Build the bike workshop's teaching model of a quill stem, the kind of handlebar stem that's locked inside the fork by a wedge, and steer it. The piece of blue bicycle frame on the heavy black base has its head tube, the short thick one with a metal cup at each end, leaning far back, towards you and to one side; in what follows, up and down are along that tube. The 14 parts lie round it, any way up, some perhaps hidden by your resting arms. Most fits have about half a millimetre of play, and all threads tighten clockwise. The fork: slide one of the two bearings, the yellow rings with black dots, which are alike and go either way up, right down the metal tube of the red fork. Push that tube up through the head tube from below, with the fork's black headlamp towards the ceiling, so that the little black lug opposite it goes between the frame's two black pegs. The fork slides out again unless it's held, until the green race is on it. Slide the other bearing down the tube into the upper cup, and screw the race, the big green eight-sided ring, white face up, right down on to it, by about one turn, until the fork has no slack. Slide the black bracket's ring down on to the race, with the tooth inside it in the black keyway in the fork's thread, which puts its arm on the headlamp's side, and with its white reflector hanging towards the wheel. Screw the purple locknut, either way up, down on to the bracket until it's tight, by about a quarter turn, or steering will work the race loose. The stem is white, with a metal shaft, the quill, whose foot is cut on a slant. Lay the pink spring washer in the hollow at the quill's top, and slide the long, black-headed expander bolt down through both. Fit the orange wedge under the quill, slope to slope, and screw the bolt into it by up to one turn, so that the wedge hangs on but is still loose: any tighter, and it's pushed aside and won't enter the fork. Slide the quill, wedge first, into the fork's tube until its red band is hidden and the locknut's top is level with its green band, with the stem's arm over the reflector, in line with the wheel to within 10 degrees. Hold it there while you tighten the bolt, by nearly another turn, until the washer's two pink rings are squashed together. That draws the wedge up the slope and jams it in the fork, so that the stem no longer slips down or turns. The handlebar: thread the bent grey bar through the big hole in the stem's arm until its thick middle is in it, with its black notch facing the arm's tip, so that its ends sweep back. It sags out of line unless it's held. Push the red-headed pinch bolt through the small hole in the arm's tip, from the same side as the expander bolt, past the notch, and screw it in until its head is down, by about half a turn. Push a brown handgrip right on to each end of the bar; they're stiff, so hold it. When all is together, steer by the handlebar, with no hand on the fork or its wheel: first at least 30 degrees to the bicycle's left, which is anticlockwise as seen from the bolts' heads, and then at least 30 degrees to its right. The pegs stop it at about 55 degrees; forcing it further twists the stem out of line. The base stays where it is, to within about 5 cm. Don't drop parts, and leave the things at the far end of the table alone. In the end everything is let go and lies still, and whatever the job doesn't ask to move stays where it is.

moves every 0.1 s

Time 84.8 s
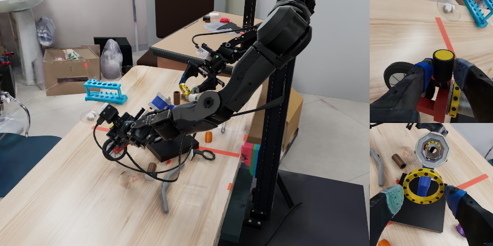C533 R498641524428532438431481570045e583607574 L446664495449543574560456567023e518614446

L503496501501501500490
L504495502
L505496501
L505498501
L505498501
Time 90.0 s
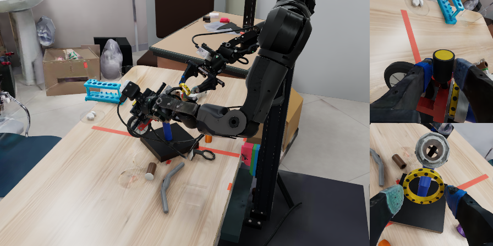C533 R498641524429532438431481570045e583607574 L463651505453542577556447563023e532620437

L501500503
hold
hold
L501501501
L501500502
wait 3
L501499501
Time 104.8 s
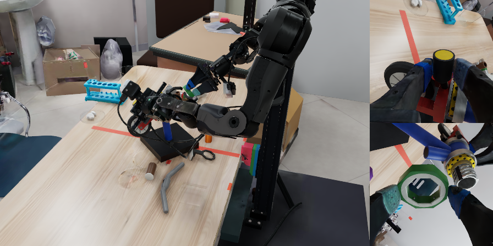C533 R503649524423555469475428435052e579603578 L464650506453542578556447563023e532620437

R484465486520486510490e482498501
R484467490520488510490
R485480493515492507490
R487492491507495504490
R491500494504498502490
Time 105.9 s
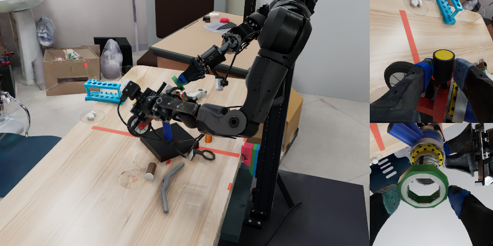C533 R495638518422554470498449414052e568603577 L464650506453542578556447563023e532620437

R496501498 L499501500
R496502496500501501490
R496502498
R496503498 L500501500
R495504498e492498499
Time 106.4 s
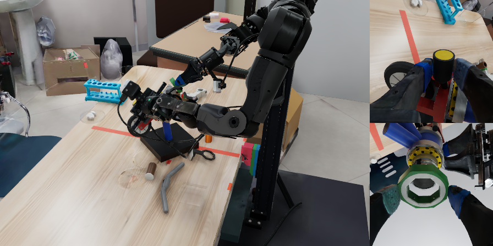C533 R494639517421554470498450414052e567604575 L464650506453542578556447563023e532620437

R495502499e492497500
R495500500
R496499501
R496499502
R496498502
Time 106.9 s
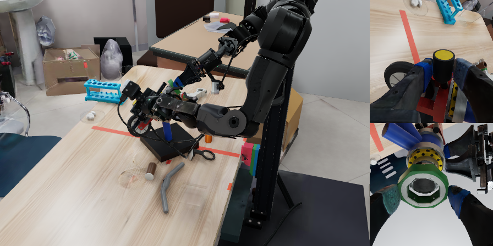C533 R492640516422554470498450414052e565604575 L464650506453542578556447563023e532620437

R496497503
R496497503
R496497503
R496498502500499499490
R496498502500498498490 L499501500
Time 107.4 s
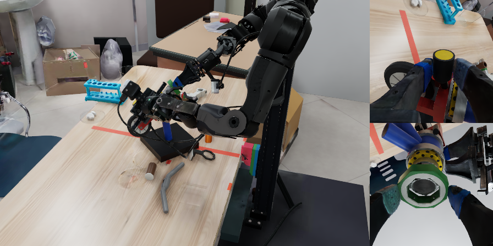C533 R492641516424556469498450414052e564603576 L464650506453542578556447563023e532620437

R496498502500498497490
R497498501500498497490
R497498501500497497490 L500500500
R497498501500497496490
R497499501499497496490
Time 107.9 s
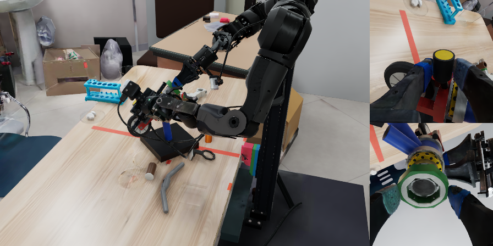C533 R492641516430562464499450414052e562601576 L464650506453542578556446563023e532620437

R497499501499497496490
R497500500500497496490
R497500500500497497490 L500501500
R497500500500498497490 L500501500
R497501500500498497490 L500500500
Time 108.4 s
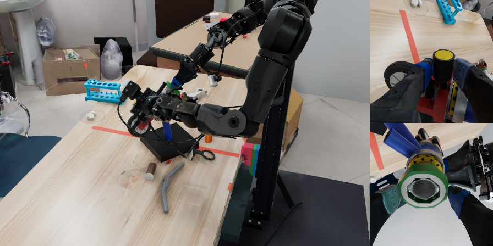C533 R491641516436566461500449414052e560599577 L464650506453542578556446563023e532620437

R497501500 L499501500
R496501500 L499501500
R497502499
R497502499 L500500500
R500500500 L500500500
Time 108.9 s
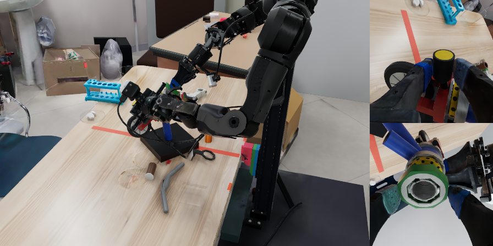C533 R491642516438567460500449414052e559599576 L463651506453542577556447564023e532620437

R500500500 L500500500
hold
L499500500
L499501500
hold
hold
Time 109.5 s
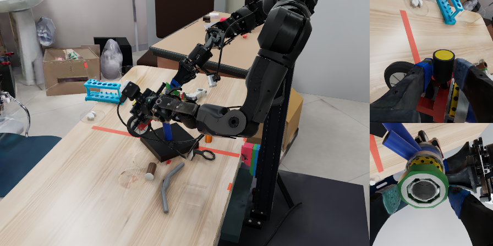C533 R491642516438567460500449414052e559600576 L463651506453542578556446563023e532620437

hold
R499500500485515491490
R499500500470530482490
R500500500463536478490
R499500500463536478490 L500501499
R499501500463536478490 L500501499
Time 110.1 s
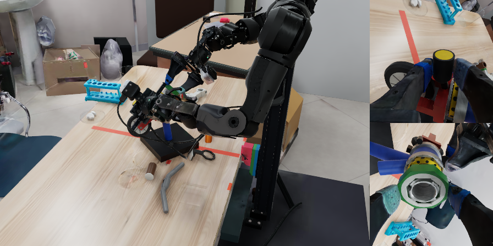C533 R490640514438566458449425457052e564609571 L463650506453542578556446562023e532620438

R498501499463537479490
R498502499463537479490
R499501498462536479490e509520475
R499500499462536478490e506514480
R499500500464536478490
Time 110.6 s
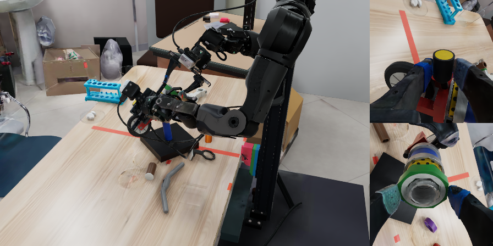C533 R487639515435564459426460554052e569620557 L463650506453542578556446563023e532620438

R499499499463537479490
R498500498462537479490
R498500498462536479490 L500500499
R497500499463536480490
R498500499463537479490
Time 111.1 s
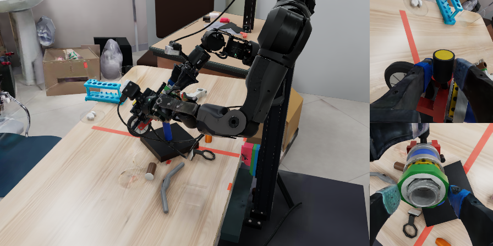C533 R485640517434564461471526592052e571626542 L463650506453542578556446563023e532620437

R499500499462537479490
R499499499462537480490e500501480
R498499499463537479490e499500483 L499500500
R499499500479520488490 L500501500
R498499500493506498490 L500501499
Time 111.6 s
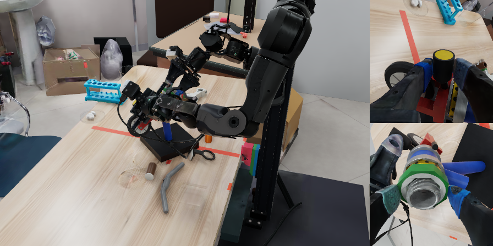C533 R485642518434565463537572559052e570627530 L464650506453542578556446563023e532620437

R497501500 L500500500
R496502499
R500500500500500500490 L500501499
R500500500 L500500500
hold
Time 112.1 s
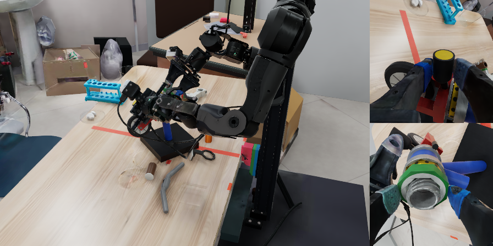C533 R485642518434565462537572558052e571627530 L463651506453542578556447563023e532620437

hold
hold
L499501499
hold
hold
L499500500
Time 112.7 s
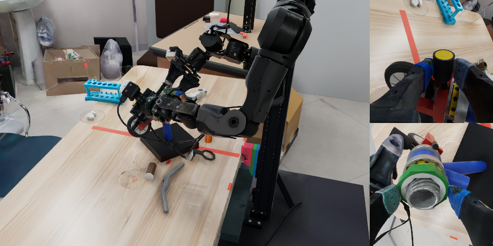C533 R485642518434565462537572559052e571627530 L463651506453542578556446563023e532620438

R500500500500500500514
R500500500500500500514
R500500500500500500512
L500500500
hold
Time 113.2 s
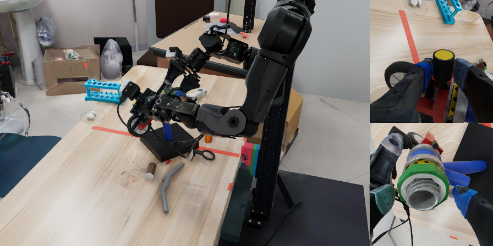C533 R485643518434565462537572559064e571627531 L464650506453542578557446563023e531620438

hold
L500499500
R500499501514485509500 L501499500
R500500500529471518500
R500501501536465521500
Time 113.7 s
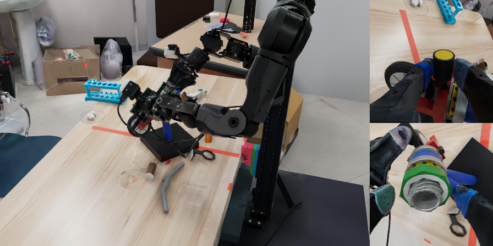C533 R485641517433563461507558581064e571627537 L464650506453542577556447563023e532620438

R501501500536465521500e499493542 L501499501
R500500501536465521500e497490541 L501499501
R501502501536465520500 L501499501
R500501500535465521500 L501499501
R501501501536465521500 L501499501
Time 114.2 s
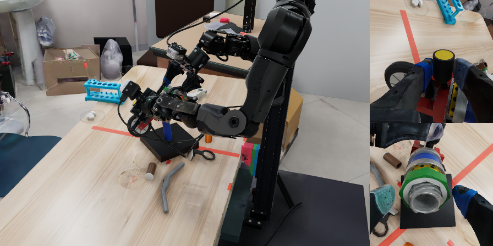C533 R485640515434562458441491580064e569622555 L464650506453542577556447563023e532620437

R502502501536465520500 L501499501
R501501501536465520500
R501501500535465521500
R501501500535464521500
R502502501536465520500e484471527 L500499500
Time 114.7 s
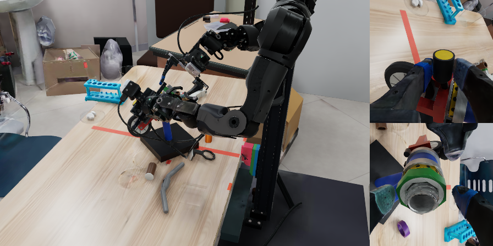C533 R487641513436563457427432508064e564613567 L464650506453542577556447563023e532620437

R501502502536466520500e482468525
R500502502537465521500
R500501501536465521500 L500500500
R501501502521480512460
R501501502506495503460
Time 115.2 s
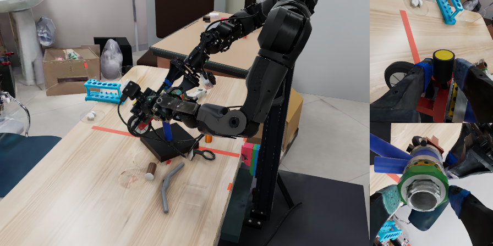C533 R488643513438566459462428442052e557601574 L464650506453542577556447563023e532620437

R500500500500499500460 L499501500
R500500500500500500460
R499500500500500500460 L499501499
hold
L499501499
hold
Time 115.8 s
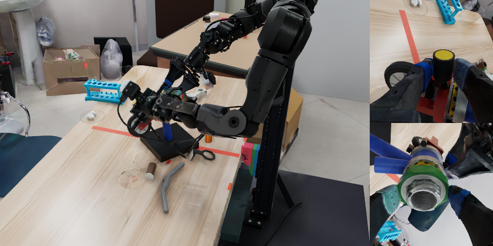C533 R488643513438566458462428442052e557601574 L464650506453542578556446563023e532620437

hold
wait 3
R500500501487514492490
R499501500473527483490 L499500500
R498502499468532481490 L500500500
R497502499467533481490
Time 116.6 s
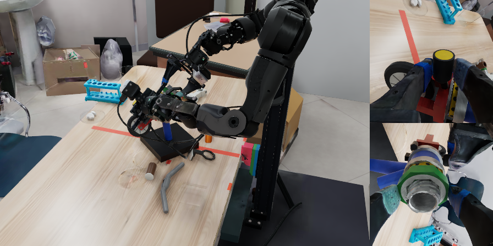C533 R487642513438566457436426480052e560607571 L464650506453542578557446563023e532620437

R498502499467533480490
R499501499467533480490e508515487
R500500499467533481490e507513488
R500501499468533481490
R500500498467533480490
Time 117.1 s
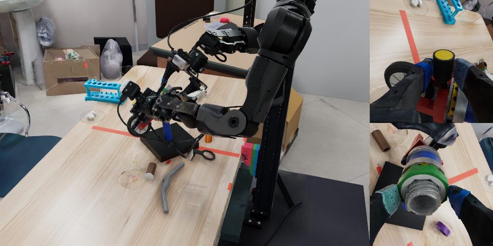C533 R484641514435563458430471565052e565616563 L464650506453542578556446563023e532620437

R500500499467533480490 L501500501
R499500499473526485490
R498501498480520489490 L501500500
R499501498483517490490 L501499501
R500501499482517489490
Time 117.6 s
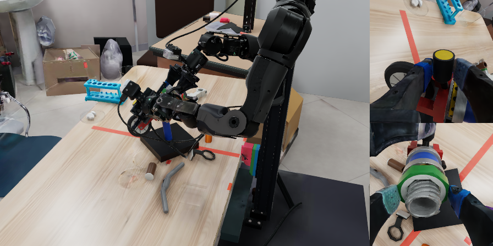C533 R483642515434563460461517590052e568621555 L464650506453542577556447563023e532620437

R500500500482518489490
R500500500500500500490 L500500500
R500500500500500500490
hold
R500500499498502499490
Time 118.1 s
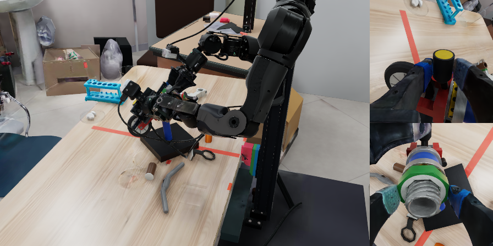C533 R483642516434564460468525591052e568622553 L464650506453542577556447563023e532620438

hold
hold
R500500500493507496490
R500500500487513492490
R500500500500500500490
R500500500500500500490 L500501499
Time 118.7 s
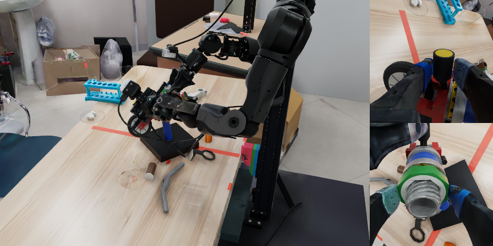C533 R483642516434564460475532591052e568623552 L464650506453542578556447563023e532620438

hold
hold
hold
hold
R500500500499501500514 L499501499500500500516
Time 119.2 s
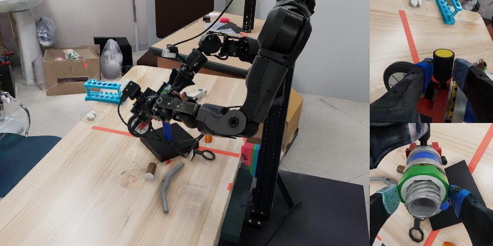C533 R483642516434564460475532591052e568623552 L464650506453542578557447563023e532620437

R500500500499501500514 L499501499500500500516
R506491503501499502511 L503499492499500500513
R513481505503496504500 L505499483497498500500
R522469505505492508500 L507496480497499500500
R527463502507489512500 L507499480497499499500
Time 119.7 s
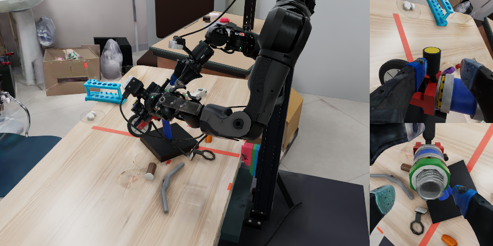C533 R489634517432561458470529591064e573622555 L467645504454538581559445559038e534619434

R537478491506486509500 L502505484496498499500
R546496481505484503500 L499509489496498499500
R547522477502488494500 L499509492496498499500
R541537477501492488500 L498509492496498499500e504503503
R534547495504500483500 L498509492496498499500e504504503
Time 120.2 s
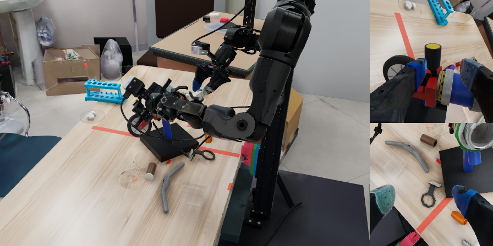C533 R507637509442564449455527585064e584620559 L467645502454538580559445560038e535619432

R528549513507507481500 L498509493497498498500
R513542528511513482500 L499508495497498498500
R501534534514516485500 L499505496
R494535515513516485500e482512481 L500503498
R497543492511514483500
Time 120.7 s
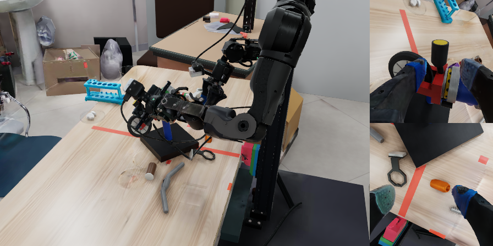C533 R512661520458588479490518598064e583622554 L467647501454541579557446562038e536619433

R505544467509509482500
R510541459510506483500
R512530456508502487500
R512522461508499491500e488504458
R508514473507498494500e495502465
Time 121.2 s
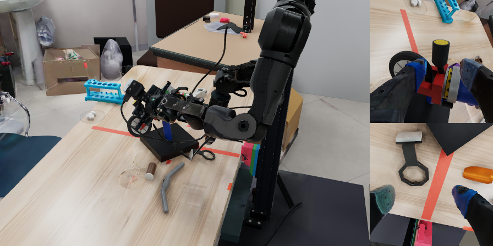C533 R515676503476597496502505600064e573627536 L467647501453541578557446562038e536619433

R509510478504499495500
R504506492503499498500
R502503498
hold
hold
hold
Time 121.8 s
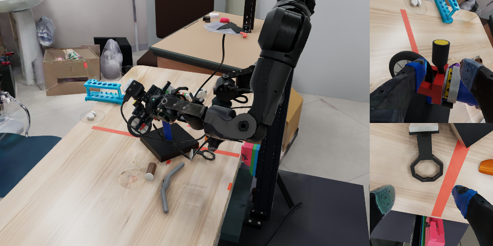C533 R517679498481598499502502600064e572627529 L467647501453541578557446562038e536619433

R499508502502497500500
R498515503502495500500
R498516503502495499500
R498508502
R497506501
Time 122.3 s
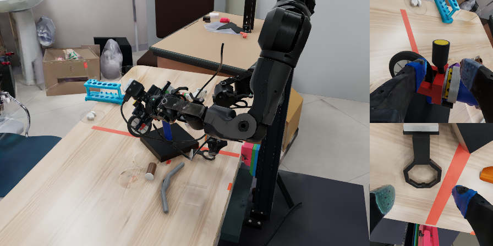C533 R517684499483598501497498600064e571627529 L467647501453541578557446562038e536619433

R497507500
R498508500
R498508501
R498507500
R498506501
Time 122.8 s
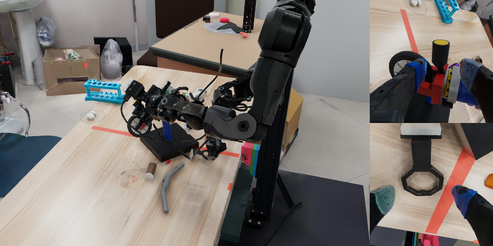C533 R517688499482598501496498600064e571627528 L467647501453541578557446562038e536619433

R498505500
R497503501500500501460
R498501500499500500460
R499500500499500500460
R499499500500500500460
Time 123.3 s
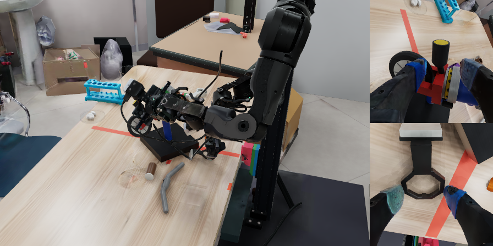C533 R516689499482598501496499600045e570627528 L467647501453541578557446562038e536619433

R499500500500500500460
R499500500500500500460
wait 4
R499484504499500502490
R498469508498500503490
R494458522495498510490
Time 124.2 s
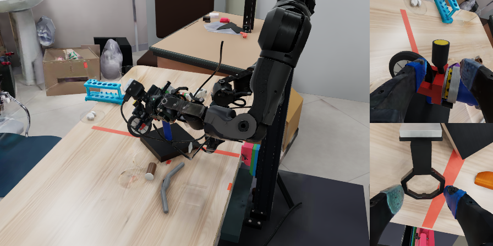C533 R515681501479598498495501600045e573627532 L467647501453541578557446562038e536619433

R493455533493496514490
R494453543495494517490
R493450542496492520490
R495447536499488521490e527487537
R496445531503484521490e523483535
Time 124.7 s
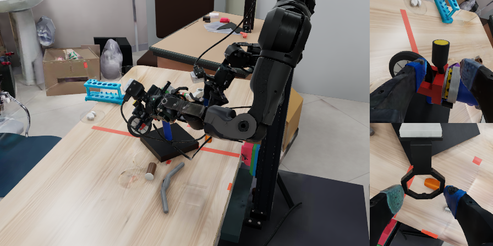C533 R512657520452587487478503598045e584623552 L467647501453541578557446562038e536619433

R494451523508482518490
R492460521512481516490
R477479527518487511490
R463495538523494507490
R454491532520499507490
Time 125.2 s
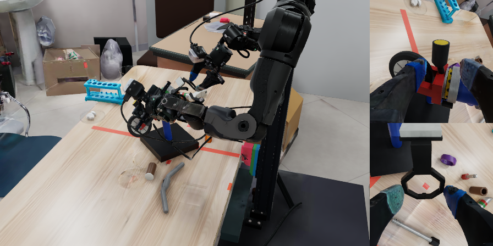C533 R501644534437577497459470586045e580618563 L467647501453541578557446562038e536619433

R453482523516501508490
R461466499503497507490
R472458479493493504490
R487466469484494497490
R499480466480495490490
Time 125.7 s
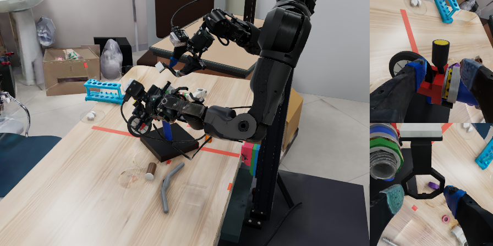C533 R488629528436576487454476585045e563617560 L467647501453541578557446562038e536619433

R506496473480499484490
R507505482482503480490e481492499
R507509489484507478490e482484512
R506509493487509478490
R500511496493507485490
